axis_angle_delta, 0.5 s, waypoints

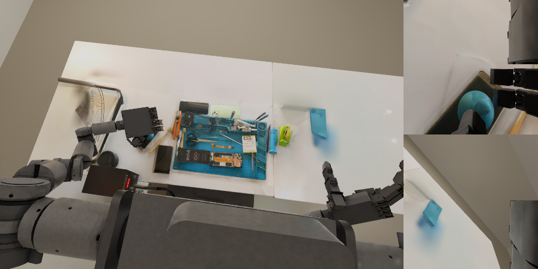R 250 -449 307, 93 1 -37, -2 100 -2, 162, tips -100 4 163, -213 -171 120, -192 -197 119, -51 -80 42, -35 -102 40. L 375 364 34, 17 22 -96, 87 -49 4, 37, tips -108 58 141, -114 95 141, -91 112 143, -47 84 40, -29 104 40. Camera 87 50 1035, 29 4 -96, 14 -99 0

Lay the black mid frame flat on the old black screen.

right position: 0.0 0.0 0.0; thumb: 0.0 0.0 0.0; index: 0.0 0.0 0.0; middle: 0.0 0.0 0.1; ring: 0.0 0.0 -0.1
left position: 0.3 -0.2 2.8; rotation: 0.36 0.65 -0.67 0.1; gripper: 3.6; ring: 0.0 0.0 0.0; little: 0.0 0.0 -0.1
